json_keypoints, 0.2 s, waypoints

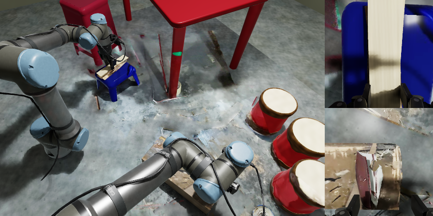R 563 -306 188, 0 0 -100, 41 -91 0, 76. L 436 578 189, 0 0 -100, 36 -93 0, 44. Camera 260 -400 1034, 29 51 -81, 87 -49 0
{"right": {"points": [562.5, -306.4, 308.2, 543.2, -262.6, 188.2, 582.3, -350.1, 188.2]}, "left": {"points": [436.4, 578.8, 309.0, 448.0, 548.4, 189.1, 424.7, 608.4, 188.9]}}

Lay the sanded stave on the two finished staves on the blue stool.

{"right": {"points": [562.3, -306.3, 308.0, 543.2, -262.6, 188.0, 582.2, -349.8, 188.1]}, "left": {"points": [435.1, 580.1, 305.2, 439.6, 568.8, 185.2, 430.9, 590.8, 185.2]}}
